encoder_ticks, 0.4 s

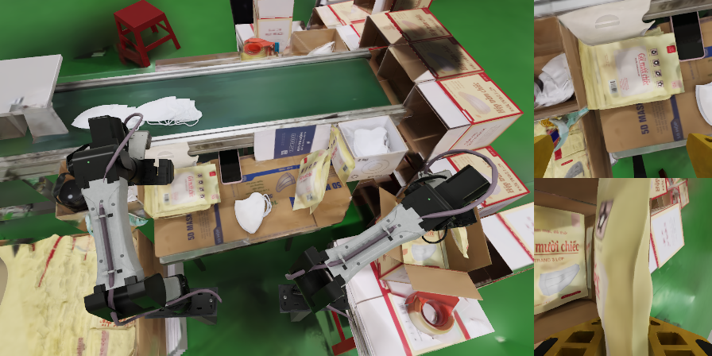R joints -64 72 84 -58 10 -66, 122 -508 318, 16 -70 -70, -10 -71 69, 19. L joints 13 77 97 -83 5 12, 276 250 309, 47 2 -88, 0 -100 -2, 94. Camera -134 -38 957, 51 -3 -86, -4 -100 1
1324,2862,3007,1388,2162,1302,19,2200,2923,3155,1104,2110,2189,94

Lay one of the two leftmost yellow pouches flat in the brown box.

1334,2810,2788,1554,2173,1309,0,2200,2923,3155,1104,2110,2189,94
